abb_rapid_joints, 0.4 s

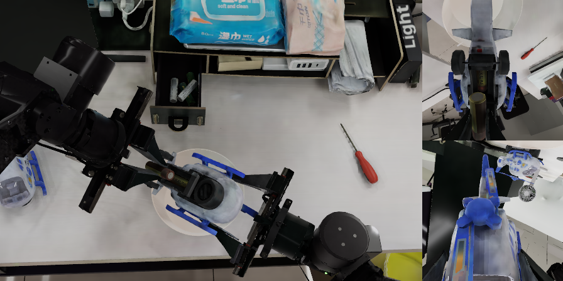R joints 33 74 11 62 -26 161, 241 -53 173, 51 86 -3, -83 47 -30, 68. L joints -34 94 96 -70 32 -94, 261 30 240, -5 -63 -77, 83 -46 33, 14. Camera -5 -2 849, 45 -6 -89, -4 -100 5
T_ROB_R: MoveAbsJ [32.9,74.1,11.3,61.7,-26.1,160.9], vmax, fine, tool0;
T_ROB_R: g_MoveTo 68.1;
T_ROB_L: MoveAbsJ [-33.6,94.2,96.3,-69.7,32.2,-93.8], vmax, fine, tool0;
T_ROB_L: g_MoveTo 13.5;

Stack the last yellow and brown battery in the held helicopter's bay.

T_ROB_R: MoveAbsJ [32.9,74.2,11.2,62.3,-26.1,160.7], vmax, fine, tool0;
T_ROB_R: g_MoveTo 28.7;
T_ROB_L: MoveAbsJ [-33.6,94.3,96.4,-69.6,32.5,-93.8], vmax, fine, tool0;
T_ROB_L: g_MoveTo 0.0;
